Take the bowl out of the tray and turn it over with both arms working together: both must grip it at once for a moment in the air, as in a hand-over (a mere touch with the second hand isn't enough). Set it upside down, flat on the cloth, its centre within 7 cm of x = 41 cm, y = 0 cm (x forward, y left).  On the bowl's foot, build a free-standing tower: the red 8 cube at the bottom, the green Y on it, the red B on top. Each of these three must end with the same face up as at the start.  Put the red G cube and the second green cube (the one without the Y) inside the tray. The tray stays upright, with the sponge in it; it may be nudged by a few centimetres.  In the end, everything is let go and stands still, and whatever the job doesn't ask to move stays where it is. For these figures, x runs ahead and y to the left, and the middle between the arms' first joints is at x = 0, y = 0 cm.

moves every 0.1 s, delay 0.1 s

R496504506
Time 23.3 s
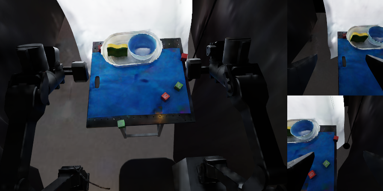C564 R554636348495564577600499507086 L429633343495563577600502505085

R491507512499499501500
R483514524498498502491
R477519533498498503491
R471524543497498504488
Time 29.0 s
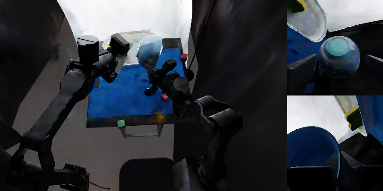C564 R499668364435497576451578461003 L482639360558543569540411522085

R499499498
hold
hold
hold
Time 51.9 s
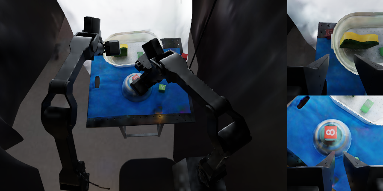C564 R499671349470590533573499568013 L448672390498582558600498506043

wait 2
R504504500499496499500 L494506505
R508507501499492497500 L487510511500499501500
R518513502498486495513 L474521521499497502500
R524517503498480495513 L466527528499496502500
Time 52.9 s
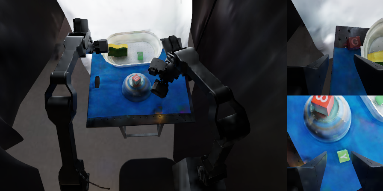C564 R516682352465593513532499595044 L428689404492582556599501513043

R519514502500485502508 L508516504500501500505
R513509502501489502500 L516509502500501500505
R505504501501495501500 L518502502500500500505
R502502500 L517501502500500500505
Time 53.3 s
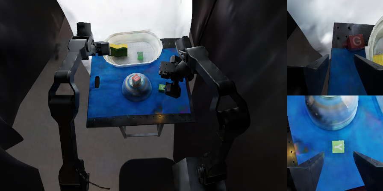C564 R522687353460592507517500599051 L434693405493582557599501511043

L510496501500500500505
L506490500500500500505
L498488498501502497500
L495489497502505493500
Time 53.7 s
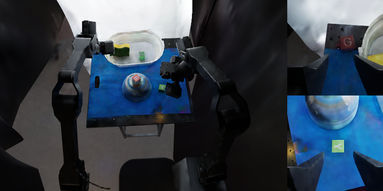C564 R522687353461592507517500599051 L436691405493582557599501511044

L493498494504510487500
L494505492506514482500
L496507493506512485500
L497504494505508490500
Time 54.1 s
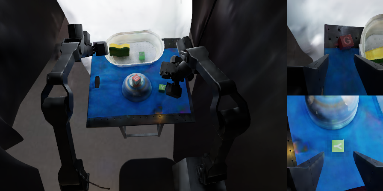C564 R522687353461592507517500598051 L433691403519576562598478496044

L500501497503504496500
hold
hold
hold
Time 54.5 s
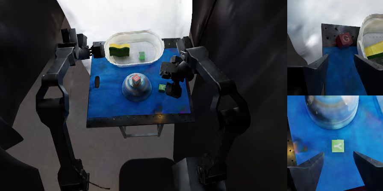C564 R522687353461592507517500598051 L433691402524573564597475492044

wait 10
R498508501 L502495501498496498500
R494515502 L503489502497493497500
R492526502 L506484505496488495505
R491532502 L506486505495485494505
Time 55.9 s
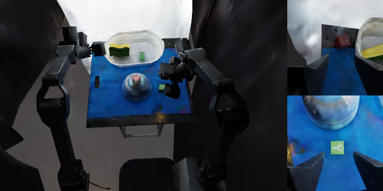C564 R520692353461592508517499598051 L434687403521575563596472501044

R493528502 L508500509495486495505
R495519501 L508517512496488496505
R497510500 L508527520497493498505
R498506499 L508527527499497499505
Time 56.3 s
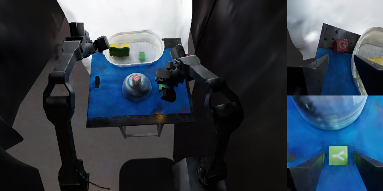C564 R518700354461592508517499599051 L438692408515578561592467519044

R500502500499501500463 L506519524501500499505
R500501500499501500463 L505517516
R500501500500500500477 L503514507
R500500500500500500490 L500500500500500500500
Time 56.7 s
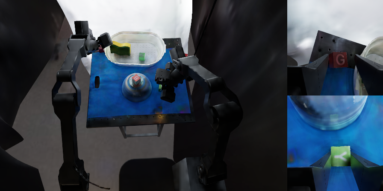C564 R518701354461592508518500598025 L439694416516575564592466518045

R500500500500500500491 L500500500
R500501500500500500491 L501505498
L501505500
L501499500
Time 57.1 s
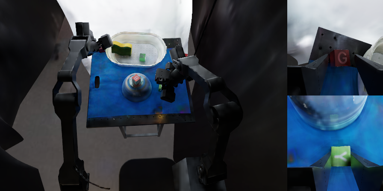C564 R518701354461592508518499598024 L439696415515576563592466518046

L501498501
hold
hold
hold
hold
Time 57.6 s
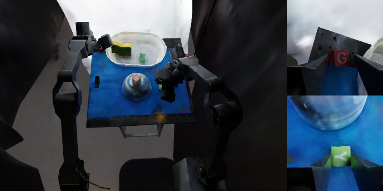C564 R518701354461592508518499598024 L439696415515576563592466518046

R501492499500503500490 L502499500500500500507
R502485499499505499490 L503499500500500500507
R499476499499509498490 L504499500500500500511
R495470498499512498490 L504499500500500500508
R482464497500517498490 L504500499500500500506
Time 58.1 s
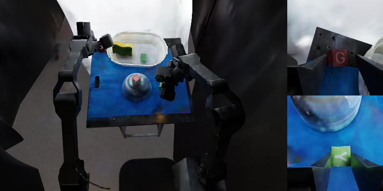C564 R517692353464593511529500596024 L440696415515576563593467518054

R472461495499522498490
R463460493500525499490 L498500500500500499494
R459460493501527501490 L496500501499500499494
R463466493502523502490 L496499502500500500488
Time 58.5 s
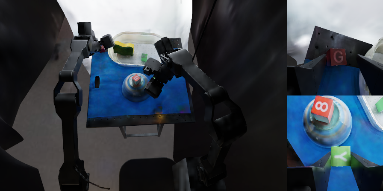C564 R504677350471593522558499581024 L440696415516576563592466518045

R470472495502519503490 L497499502
R481481497502513503490 L499499501
R488487498501509503490 L499500500
R495495500500505501490
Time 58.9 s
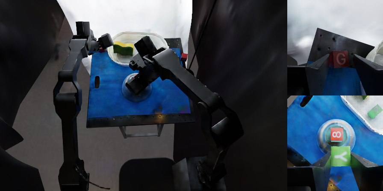C564 R495669348473592529574500568024 L439696415515576563592466518041

R499497501
hold
hold
hold
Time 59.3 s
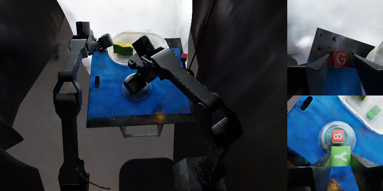C564 R495668348474592530575500567024 L439696415515576563592466518041

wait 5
R494501507 L501504501
R489503513 L503508501
R486506518501500501490 L502508500
R486509518 L500506500
R490512512 L499503500499500500473
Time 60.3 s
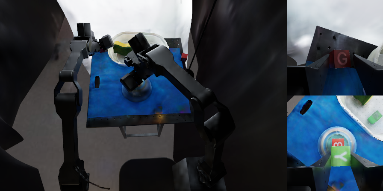C564 R490670353473591530574499567024 L440698416516576563592466518041

R495514506 L501501500499500500473
R499510502 L501501500500500500483
R499505501 L500502500500499500486
R500502500500500500521 L500502499500500500486
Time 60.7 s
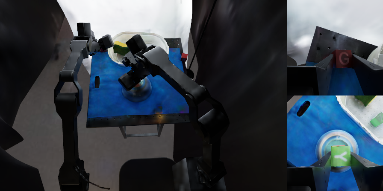C564 R488674356473591530574500567024 L440698416516576563592466518029

R500501500500500500521 L500502499499500500486
R500501500500500500514 L500503499
hold
R501491498 L498492499
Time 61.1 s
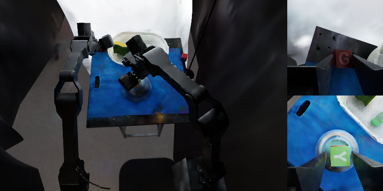C564 R488675356473591530574500567044 L440698416515576563593466518029

R503483496500501500500 L496483498
R508476496500503500500 L501469491499501502490
R511473497500505500500 L507461483498503504490
R520482505500510500500 L519457470497506506490
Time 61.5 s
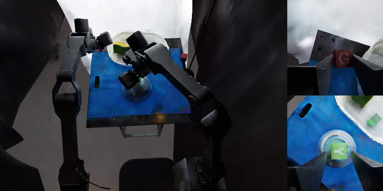C564 R491667354474591531576500565044 L440688413515578561593469517029

R530492513501514500500 L526453462497508507490
R541507524501519500500 L534464461496510508490
R548515531501522500500 L540474464496512508490
R553521536500524501500 L546497473496514508490
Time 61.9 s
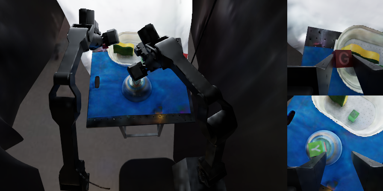C564 R503666362481591537588499548044 L452673400515581556597477507029

R554524536500524501500 L551514481496514508490
R554524537501524501506 L549526489497513507490
R554524536502524500506 L545530493498512506490
R554523536502524500500 L531523497499508504490
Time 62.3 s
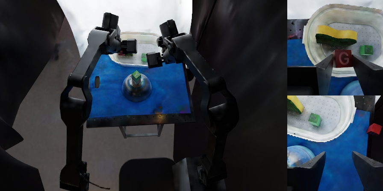C564 R524675377494591542599499516048 L472678394517585549598487489028

R553521537502523500500 L520516498499505503490
R546518532502519501500 L508506500
R539516526502515501500 L502501501
R526510518501511500500
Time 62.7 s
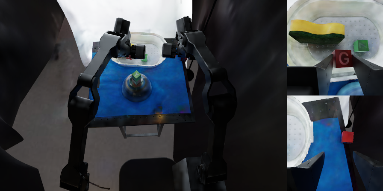C564 R545684392507589544599500485050 L479684393517586547598490482028

R517509512500507500500
R508503506500503500500
R503502502
hold
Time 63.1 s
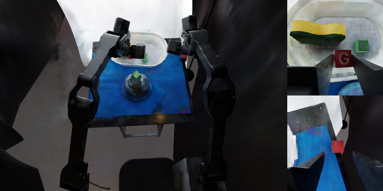C564 R550686396510589544598500478050 L479683394517586547598490482028

hold
hold
hold
R501507502 L499506501500499500490
R501515504 L499510503501498500490
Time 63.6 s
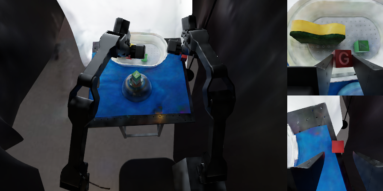C564 R549687396510589544598500479050 L479684394517586547598490482028

R502526507 L498518505
R502532510 L499523507500498499490
R501527508 L501519506
R502520505 L500513504
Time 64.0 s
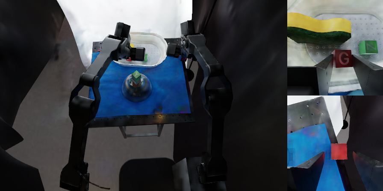C564 R550698399510589544598499478050 L479692396516586548598490485028

R501510503 L501506502
R501505501 L500503501
R500502500500500500464 L501502500500500500517
R500501500500500500464 L499501500500499500517
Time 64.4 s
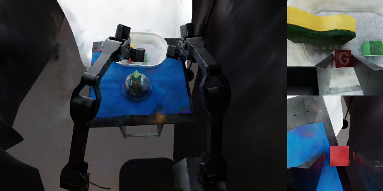C564 R550700400510589544598499478042 L479693396516586548598490484029

R499501500500500500479 L500501500500500500514
R500501500500500500490
R500500500500500500490
R500501499500500500490
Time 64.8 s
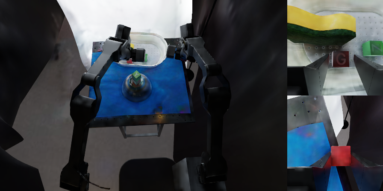C564 R550700400510589544598500478025 L479694396516586548598490485043

R500492498 L499492498
R499485495499499500490 L498485495
R493476491499496500490 L491478491500499501500
R488473487500494500490 L485475488
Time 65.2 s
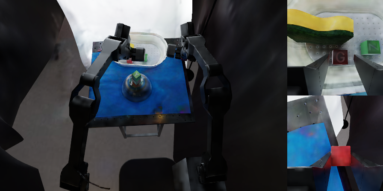C564 R550695398510589544598499480024 L478689395516586548598490485043

R475473477500489500490 L469479481500497501500
R465474469499484500490 L456482476501495502500
R457476462499481500490 L447487472500493502500
R453476460499479500490 L445488471500492502500
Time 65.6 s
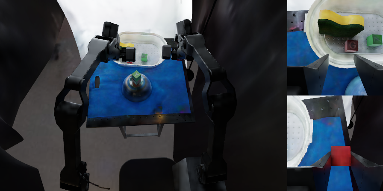C564 R540685389502589545600500496025 L465681387512586549599492490043

R452476459499479499490 L443488471500491502500
R452475459500478499490 L443488471501491502500
R452476459500477500490 L450490475500492501500
R452475460500477500490 L457491478500493501500
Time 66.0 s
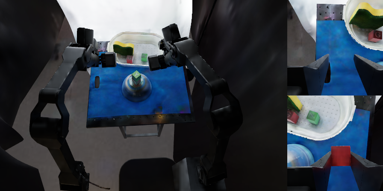C564 R518674370487589543595499530024 L440675374503586551600495504043

R453476460500477500490 L472493485500495501500
R454477460500478500490 L481495490500496501500
R463481467500481500490 L492498495
R469483472500484500490 L498499498
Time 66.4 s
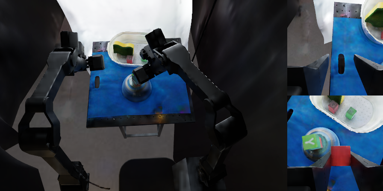C564 R501665354475590537582500557024 L432673369500586551599495509043

R479488481501489500490
R486492488501493500490
R494497495500496500490
R498499498
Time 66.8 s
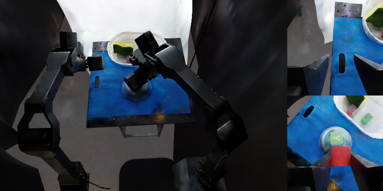C564 R495661349471589535575499566024 L433673369500586551600495509043

hold
hold
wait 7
R495501507
R489502514
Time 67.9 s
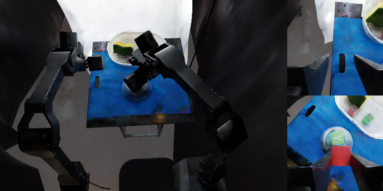C564 R494661349470589534574499567024 L433673369499586551600495509043

R486505518
R485507518
R491512512
R496514506
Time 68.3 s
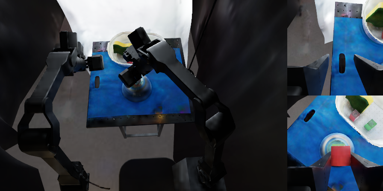C564 R489664355470589533574500567024 L433673369499586551600495509043

R499510502
R500505501
R500501501501501500520
R500500500501501501520
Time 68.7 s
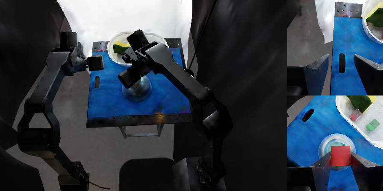C564 R488667356470589534574500567030 L433673369499586551600495509043

R500500501500500500514
hold
hold
hold
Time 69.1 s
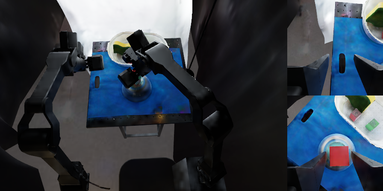C564 R488667356471589534575499566044 L433673369499586551600495509043

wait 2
R501491497
R503482495
R509472491500501501500
R515466488500502501500
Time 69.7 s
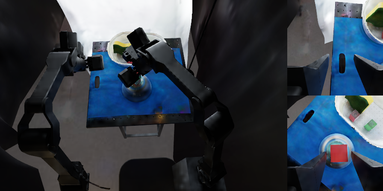C564 R489663355471589534575499566044 L433673369499586551600495509043

R532470482500505500500
R546478478500508499500
R550488479500509499500
R546493481500509500500
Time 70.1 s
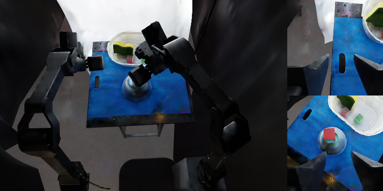C564 R506651347474589537580499559044 L433673369499586551600495509043

R533497486500507500500
R522498490500505500500
R509500495
R503500498
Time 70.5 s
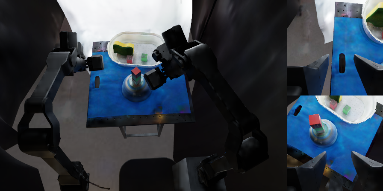C564 R516650344477589539585499553044 L433673369499586551600495509043

hold
hold
hold
hold
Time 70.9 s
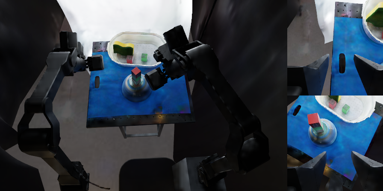C564 R516650344477589539585499553044 L433673369499586551600495509043

hold
hold
hold
hold
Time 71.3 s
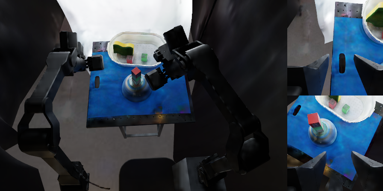C564 R516650344477589539585499553044 L433673369499586551600495509043

hold
hold
hold
hold
